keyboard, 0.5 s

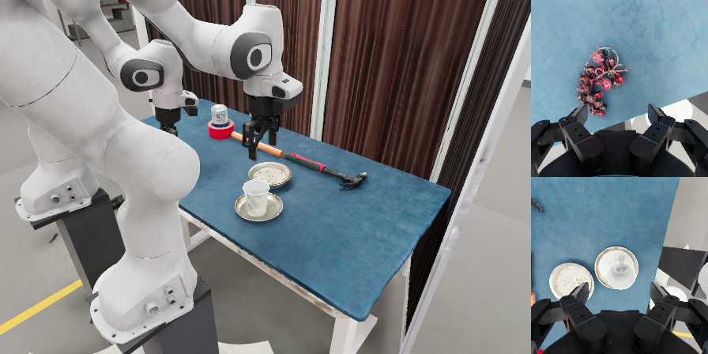R -5 434 775, 0 100 -1, -52 0 -85, 85. L -308 550 979, -11 99 -5, 43 0 -90, 85. Camera 640, 0 55 83, 100 0 0

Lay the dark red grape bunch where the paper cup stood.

L> a14 f16 w36 e18 x10
